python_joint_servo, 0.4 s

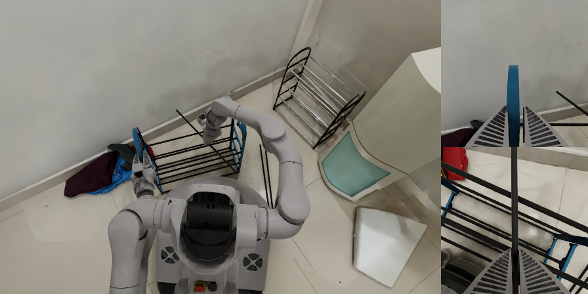R joints 33 -5 -103 -61 115 -63 -24, 517 69 355, 11 12 -99, 72 -69 0, 8. L joints 125 -3 -4 -163 -9 17 18, 331 360 539, 88 34 -34, 37 -93 0, 22. Camera -154 -24 1618, 46 2 -89, 8 -100 2
right.servo_j([0.575, -0.088, -1.791, -1.071, 2.006, -1.104, -0.424])
right.gripper.move(0.008)
left.servo_j([2.179, -0.058, -0.074, -2.841, -0.156, 0.290, 0.309])
left.gripper.move(0.022)

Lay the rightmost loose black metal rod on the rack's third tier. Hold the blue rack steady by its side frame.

right.servo_j([0.596, -0.064, -1.855, -1.054, 2.030, -1.075, -0.390])
right.gripper.move(0.000)
left.gripper.move(0.000)
